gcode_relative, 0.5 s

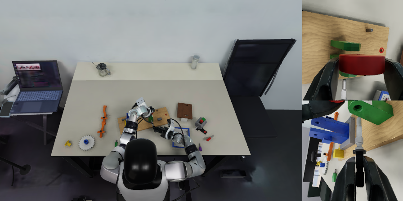R 305 -67 67, 51 77 -37, 14 -50 -85, 9. L 400 -36 101, 47 -30 -83, 29 -84 46, 47. Camera -180 -18 1068, 57 -2 -82, 0 -100 2

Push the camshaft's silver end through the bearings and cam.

T1 G91 G1 X0.0 Y0.0 Z0.0 A0.0 B0.0 C0.0 S0.0
T2 G91 G1 X0.9 Y0.1 Z-3.8 A0.3 B-2.7 C-0.3 S4.0
